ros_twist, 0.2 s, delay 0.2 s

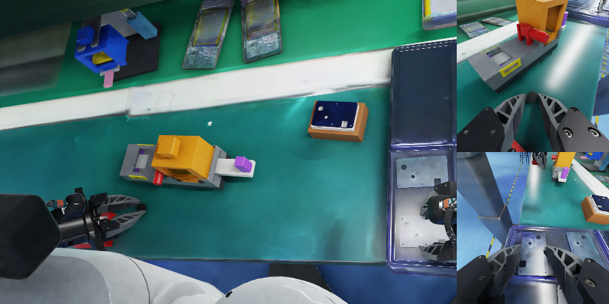R 206 -226 37, -2 71 -71, 100 7 5, 44. L 220 311 10, 47 -57 -67, -77 -64 0, 20. Camera 19 -339 817, 32 48 -82, 17 -88 -45

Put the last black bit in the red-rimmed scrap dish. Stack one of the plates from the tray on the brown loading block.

right_twist: {linear: {x: -0.001, y: -0.002, z: 0.061}, angular: {x: 0.00, y: 0.00, z: 0.00}}
right_gripper: {position: 0.000}
left_twist: {linear: {x: -0.005, y: 0.005, z: 0.057}, angular: {x: 0.00, y: 0.00, z: 0.00}}
left_gripper: {position: 0.000}
